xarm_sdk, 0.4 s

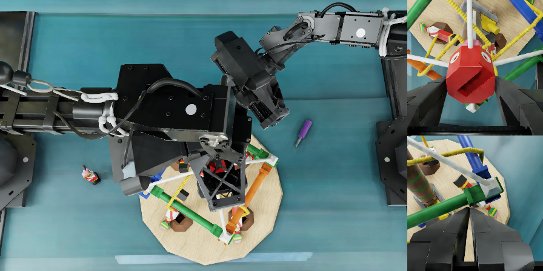R 48 -16 185, -41 61 -68, 83 55 0, 0. L -52 -6 258, 0 0 -100, 98 20 0, 42. Camera -160 12 775, 28 -1 -96, 0 -100 1
right.set_servo_cartesian([47.8, -16.0, 185.0, -179.6, -47.2, 123.2])
right.set_gripper_position(0)
left.set_servo_cartesian([-52.0, -6.0, 258.1, 179.8, 0.1, 101.7])
left.set_gripper_position(511)

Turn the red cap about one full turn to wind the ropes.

right.set_servo_cartesian([70.1, -19.2, 200.4, -179.5, -47.2, 123.3])
left.set_servo_cartesian([-52.1, -6.0, 258.1, 179.8, 0.1, 101.7])
left.set_gripper_position(409)
